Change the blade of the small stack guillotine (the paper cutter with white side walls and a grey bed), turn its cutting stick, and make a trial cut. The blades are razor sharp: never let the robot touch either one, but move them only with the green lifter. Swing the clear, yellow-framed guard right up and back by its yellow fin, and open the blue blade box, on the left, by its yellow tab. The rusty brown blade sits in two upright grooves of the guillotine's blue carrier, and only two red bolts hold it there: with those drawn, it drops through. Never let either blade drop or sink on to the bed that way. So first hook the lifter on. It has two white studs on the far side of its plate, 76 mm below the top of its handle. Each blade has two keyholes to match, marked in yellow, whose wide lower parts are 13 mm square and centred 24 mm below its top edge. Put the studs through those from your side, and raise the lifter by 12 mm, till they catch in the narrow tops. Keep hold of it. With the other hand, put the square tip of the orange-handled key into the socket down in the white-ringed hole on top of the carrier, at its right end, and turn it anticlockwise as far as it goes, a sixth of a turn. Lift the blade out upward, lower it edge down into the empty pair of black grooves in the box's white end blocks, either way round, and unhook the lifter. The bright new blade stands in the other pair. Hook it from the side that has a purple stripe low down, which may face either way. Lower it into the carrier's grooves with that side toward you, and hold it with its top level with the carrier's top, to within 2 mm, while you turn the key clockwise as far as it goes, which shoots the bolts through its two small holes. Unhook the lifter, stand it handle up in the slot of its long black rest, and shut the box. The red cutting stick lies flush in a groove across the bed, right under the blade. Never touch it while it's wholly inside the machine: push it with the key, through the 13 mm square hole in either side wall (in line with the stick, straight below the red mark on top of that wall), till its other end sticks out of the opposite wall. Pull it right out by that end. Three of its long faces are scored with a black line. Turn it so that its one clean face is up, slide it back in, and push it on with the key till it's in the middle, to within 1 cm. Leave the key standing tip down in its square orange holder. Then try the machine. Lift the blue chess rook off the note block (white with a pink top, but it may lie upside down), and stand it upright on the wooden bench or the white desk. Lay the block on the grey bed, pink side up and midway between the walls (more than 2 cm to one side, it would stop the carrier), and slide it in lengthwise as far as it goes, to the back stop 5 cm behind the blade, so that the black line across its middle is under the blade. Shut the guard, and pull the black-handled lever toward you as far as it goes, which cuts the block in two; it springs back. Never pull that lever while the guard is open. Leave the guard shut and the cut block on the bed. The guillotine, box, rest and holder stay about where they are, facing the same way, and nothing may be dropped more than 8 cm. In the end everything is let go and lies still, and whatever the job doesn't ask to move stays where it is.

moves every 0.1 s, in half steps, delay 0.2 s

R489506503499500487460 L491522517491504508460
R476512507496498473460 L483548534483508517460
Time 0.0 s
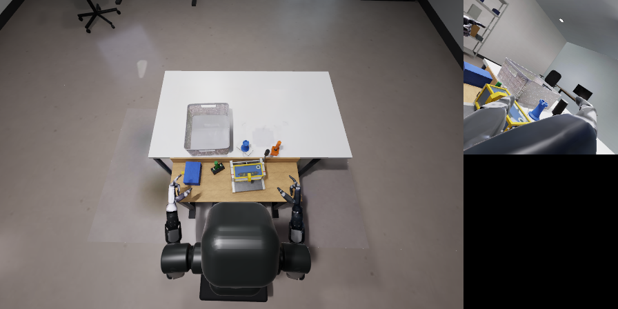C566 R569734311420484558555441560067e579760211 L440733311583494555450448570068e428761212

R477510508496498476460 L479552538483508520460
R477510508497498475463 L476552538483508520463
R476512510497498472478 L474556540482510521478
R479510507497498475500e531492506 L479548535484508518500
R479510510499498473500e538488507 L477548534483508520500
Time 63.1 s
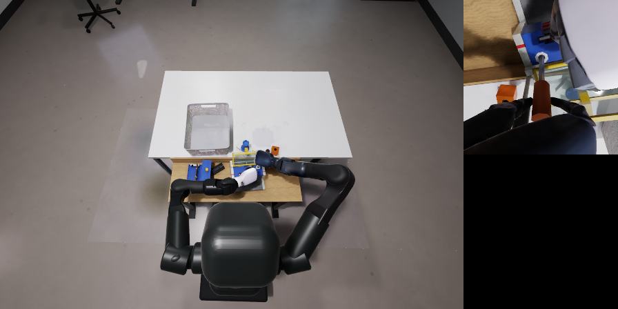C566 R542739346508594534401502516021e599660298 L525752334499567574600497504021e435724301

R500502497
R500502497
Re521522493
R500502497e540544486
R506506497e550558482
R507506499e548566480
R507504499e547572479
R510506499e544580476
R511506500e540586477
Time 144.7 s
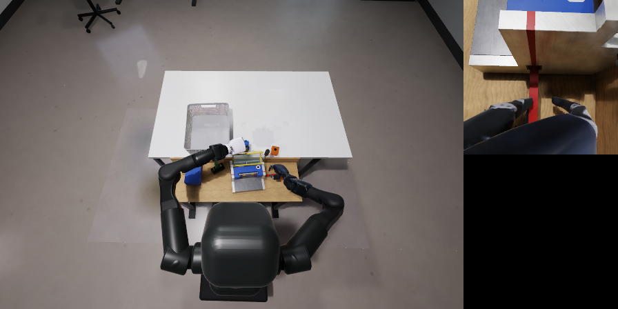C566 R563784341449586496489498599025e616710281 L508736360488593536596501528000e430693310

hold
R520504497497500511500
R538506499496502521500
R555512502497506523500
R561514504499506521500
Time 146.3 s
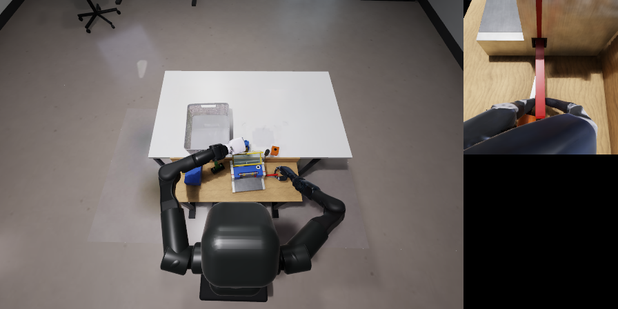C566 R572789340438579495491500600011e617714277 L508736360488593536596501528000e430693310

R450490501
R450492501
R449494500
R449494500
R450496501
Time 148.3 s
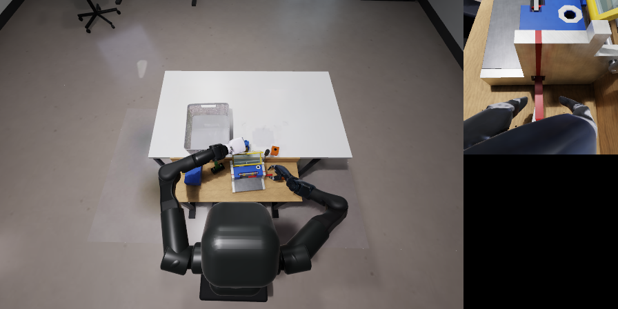C566 R567781339436577499495498600041e620708277 L508736360488593536596501528000e430693310

R572518487497514503500
R547514490497508500500
R538512490497506500500
R533508490497506503500
R535510490499508501500
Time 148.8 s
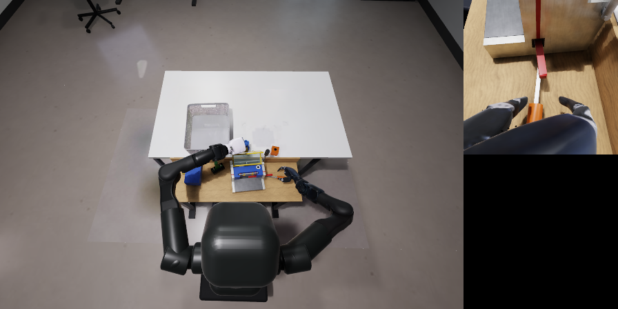C566 R578783338434575503502498600041e623708272 L508736360488593536596501528000e430693310

R531510492
R524508493499504501500
R523506494
R521506493499504501500
R521506493
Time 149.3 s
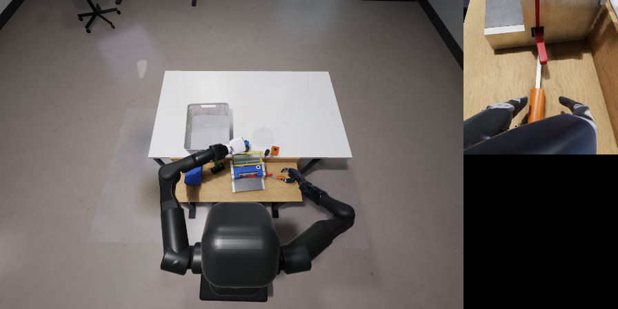C566 R584785337433574506506498600041e624709269 L508736360488593536596501528000e430693310

R520506494499504501500
R516504496
R509504494
R504502496
R503502497
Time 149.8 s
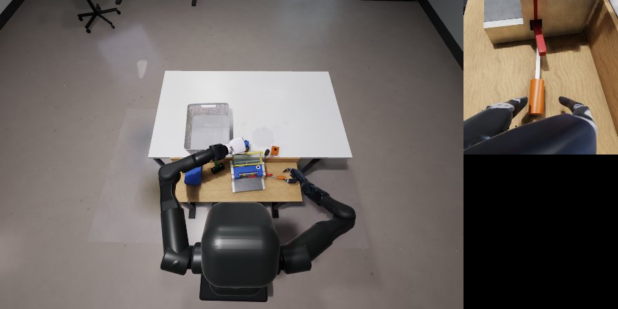C566 R587785337433574507508498600041e624709268 L508736360488593536596501528000e430693310

R503502497
R503502497
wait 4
R492512500
R482526501
R477534500
R472536500
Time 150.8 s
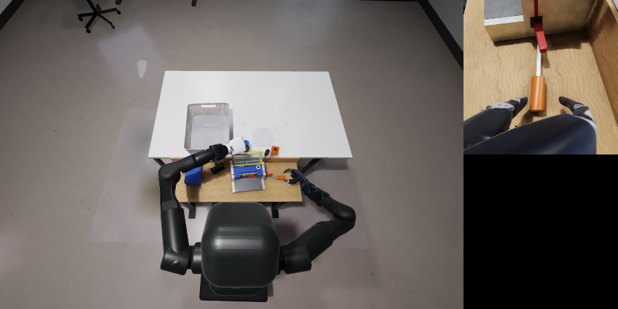C566 R588787337433574507509499600041e624710268 L508736360488593536596501528000e430693310

R477532500
R480526500
R484516499500498500460
R490508499500498500460
R494504500500498500481
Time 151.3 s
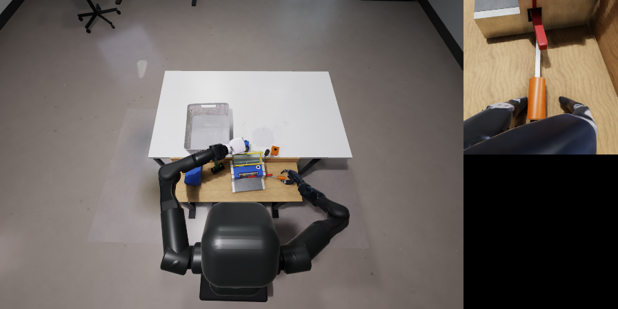C566 R584793337433574507509499600022e621715270 L508736360488593536596501528000e430693310

R496504499500498500483
R496502499500500500483
R494502497500500500483
R513498496
R534490494
R557490495
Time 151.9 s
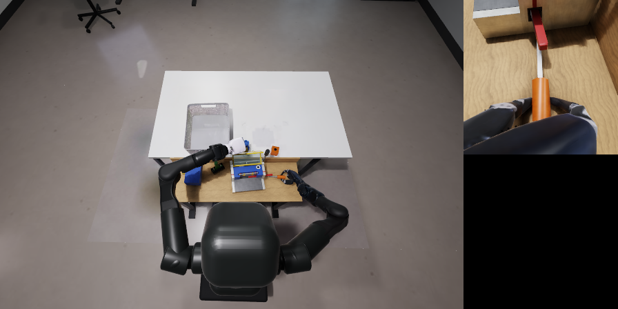C566 R584793337432573507509499600021e621715270 L508736360488593536596501528000e430693310

R575492496
R575492502499500496490
R564492504494498497490e506502489
R544490507e503506489
R523492511492494500490
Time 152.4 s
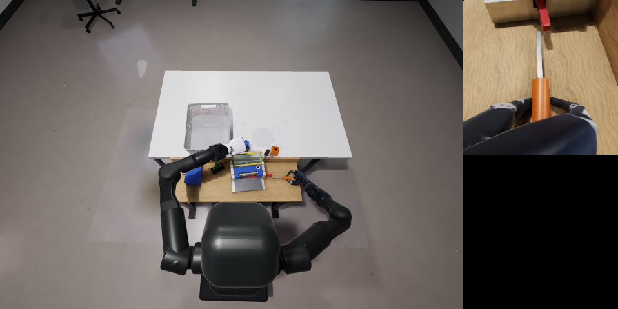C566 R596791336432573503506501600021e622714269 L508736360488593536596501528000e430693310

R508494511483486500490
R504484530489488500490
R493478535499492501490
R491484528497492500490
R494486523493490501490
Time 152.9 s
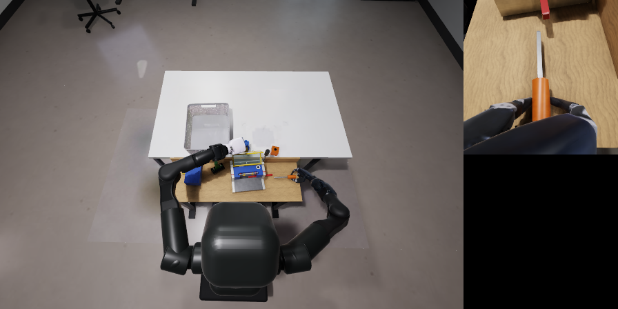C566 R600790338433574491499511599021e620714272 L508736360488593536596501528000e430693310

R497484525493492501490e477514523
R496484527493492501490e474516525
R494492520490492501490
R493496516494494500490
R489498511
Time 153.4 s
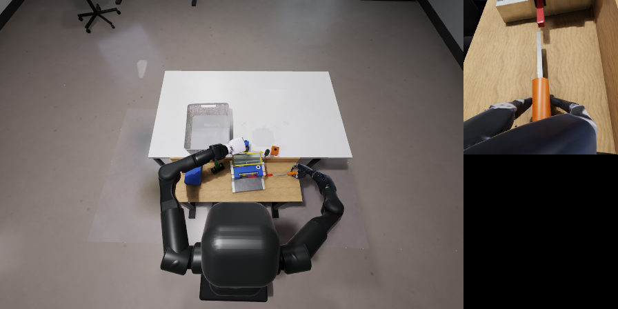C566 R601787342435573479491520598021e616716277 L508736360488593536596501528000e430693310

R492502503
R496500501
hold
hold
hold
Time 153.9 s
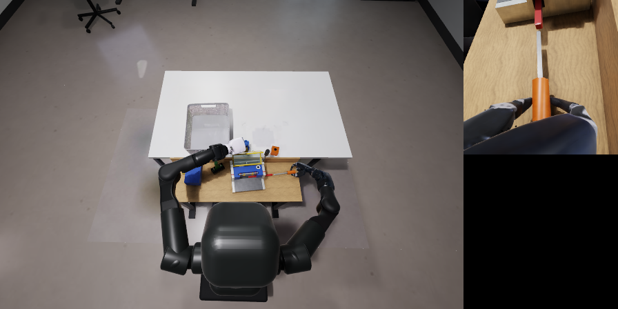C566 R600787344434572479490520598021e614718278 L508736360488593536596501528000e430693310

hold
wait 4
R494502497501504501490
R489506491500510503490
R476506490499508501490
R470500490
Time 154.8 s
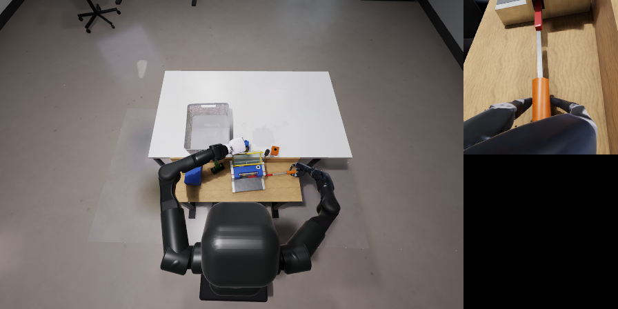C566 R596788343433571480492520598021e615719277 L508736360488593536596501528000e430693310

R465496493
R466498494
R479498496
R484500496e501508490
R484500496e501510490
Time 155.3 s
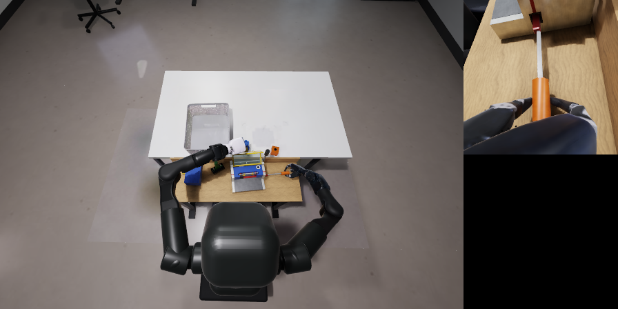C566 R588787342432570481493520598021e617719274 L508736360488593536596501528000e430693310

R480504494
R482506493
R486502497
R483500500
R484502499
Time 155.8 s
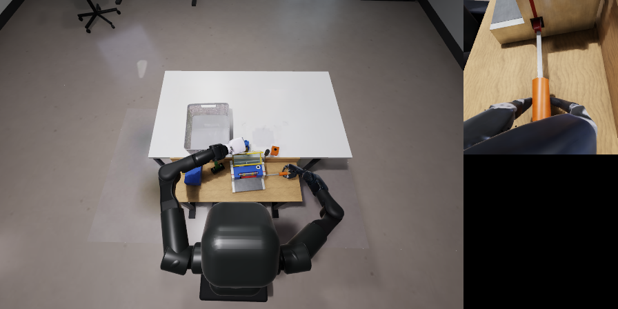C566 R585787341432571481493520598021e617720272 L508736360488593536596501528000e430693310

R484502499
R490502499
hold
hold
hold
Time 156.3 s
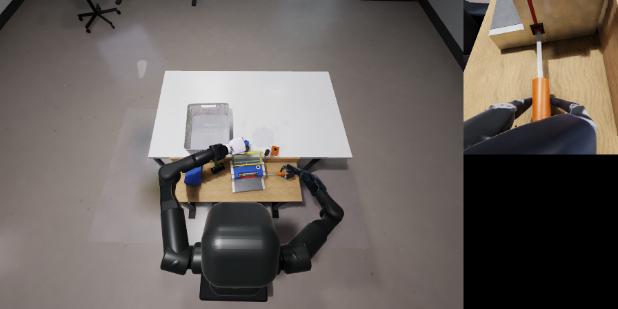C566 R583787341432571481493520598021e617720272 L508736360488593536596501528000e430693310

hold
hold
hold
hold
R494500500
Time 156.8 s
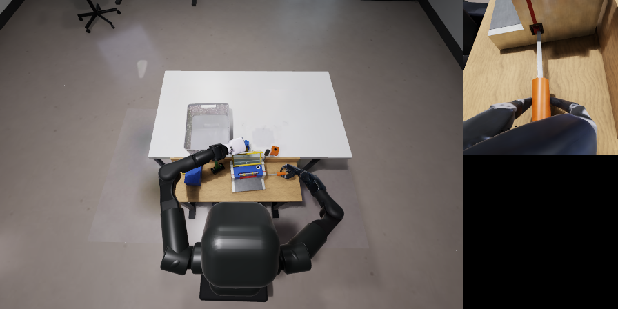C566 R583787341432571481494520598021e617720272 L508736360488593536596501528000e430693310

R490502499
R489500497
R487502499500498503490
R486502497
R489502497
R493500499
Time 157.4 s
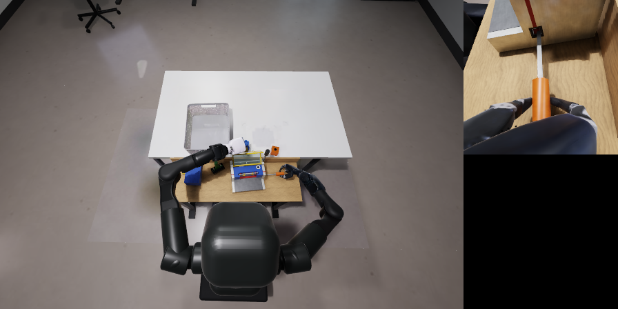C566 R580787341432571481493520598021e617720272 L508736360488593536596501528000e430693310

hold
hold
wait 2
R492500500
R483500500
R476500499
